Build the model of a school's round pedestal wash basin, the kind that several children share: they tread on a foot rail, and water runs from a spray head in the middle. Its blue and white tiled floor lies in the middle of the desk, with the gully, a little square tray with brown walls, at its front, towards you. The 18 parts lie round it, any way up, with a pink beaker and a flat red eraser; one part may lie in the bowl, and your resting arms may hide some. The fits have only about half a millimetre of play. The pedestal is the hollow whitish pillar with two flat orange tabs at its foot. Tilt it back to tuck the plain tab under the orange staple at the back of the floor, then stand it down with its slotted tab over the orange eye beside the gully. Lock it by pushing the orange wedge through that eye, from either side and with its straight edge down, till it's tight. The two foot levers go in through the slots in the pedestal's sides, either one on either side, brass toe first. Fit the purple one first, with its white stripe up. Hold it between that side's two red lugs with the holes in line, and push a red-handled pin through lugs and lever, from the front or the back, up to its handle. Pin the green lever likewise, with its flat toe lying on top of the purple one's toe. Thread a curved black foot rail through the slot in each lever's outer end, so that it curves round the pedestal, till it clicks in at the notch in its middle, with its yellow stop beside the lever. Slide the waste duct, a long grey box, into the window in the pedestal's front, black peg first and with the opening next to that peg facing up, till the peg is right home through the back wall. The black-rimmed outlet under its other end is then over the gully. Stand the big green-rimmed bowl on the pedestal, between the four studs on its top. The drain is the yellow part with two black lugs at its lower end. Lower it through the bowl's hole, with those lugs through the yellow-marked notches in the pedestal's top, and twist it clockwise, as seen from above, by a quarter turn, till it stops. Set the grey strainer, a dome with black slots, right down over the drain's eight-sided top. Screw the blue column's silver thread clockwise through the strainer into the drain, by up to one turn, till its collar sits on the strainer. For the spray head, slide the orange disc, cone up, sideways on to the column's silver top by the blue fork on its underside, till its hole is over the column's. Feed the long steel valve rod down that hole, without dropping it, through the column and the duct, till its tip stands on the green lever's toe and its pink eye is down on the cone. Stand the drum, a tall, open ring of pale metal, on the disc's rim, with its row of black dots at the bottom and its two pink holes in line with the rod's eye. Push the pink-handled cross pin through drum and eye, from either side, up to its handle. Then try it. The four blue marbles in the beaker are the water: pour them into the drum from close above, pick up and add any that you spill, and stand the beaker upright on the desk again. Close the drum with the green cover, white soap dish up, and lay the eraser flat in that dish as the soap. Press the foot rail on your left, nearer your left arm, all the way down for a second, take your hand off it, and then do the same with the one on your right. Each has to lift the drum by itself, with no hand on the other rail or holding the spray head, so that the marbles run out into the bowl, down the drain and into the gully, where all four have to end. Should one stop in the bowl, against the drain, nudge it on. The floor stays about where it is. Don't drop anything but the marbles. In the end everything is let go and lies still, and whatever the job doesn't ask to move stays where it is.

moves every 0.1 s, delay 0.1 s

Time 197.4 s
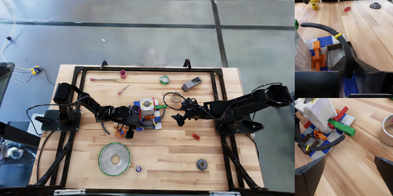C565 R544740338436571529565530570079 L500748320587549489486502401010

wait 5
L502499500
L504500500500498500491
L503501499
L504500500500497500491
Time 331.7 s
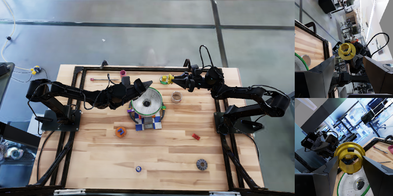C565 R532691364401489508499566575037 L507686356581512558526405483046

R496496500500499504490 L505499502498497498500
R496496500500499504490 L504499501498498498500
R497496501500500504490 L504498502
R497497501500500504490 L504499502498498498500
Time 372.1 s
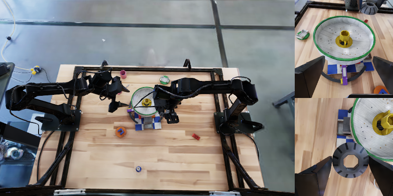C565 R522713330474596494483502599058 L478713347582557498501495400079

R489496510500502501490
R489496510
R489497510
R493497506
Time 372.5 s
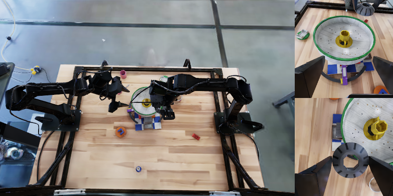C565 R518712334473596494485502599058 L478713347582557498501495400079

R493498506500501500490
R491498508
R489497509
R488498510500501500490
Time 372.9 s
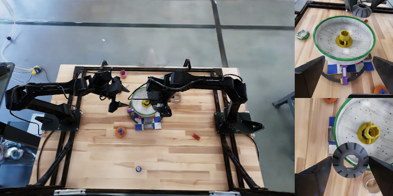C565 R515712338474596495486502599058 L478713347582557498501495400079

R488498510
R491498508
R491498507500501501490
R489498507
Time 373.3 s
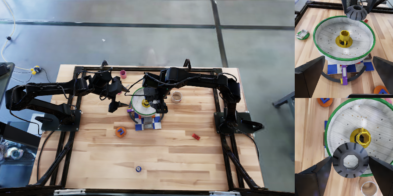C565 R511711341474596495487502599058 L478713347582557498501495400079

R488499509
R489499509500501500490
R492499507
R492499504
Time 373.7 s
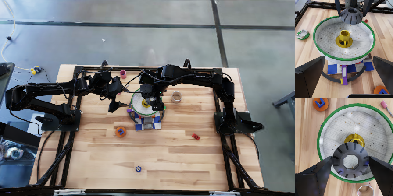C565 R507712345473596495488502599058 L478713347582557498501495400079

R492499504500501500490
R491499505
R492499504
R494499504
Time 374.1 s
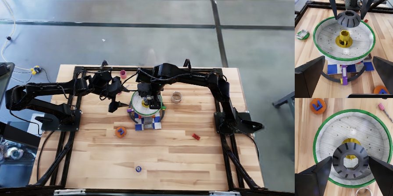C565 R504712347474596495489502599058 L478713347582557498501495400079

R494501503
R495502502500501501490
R496503501
R496503501
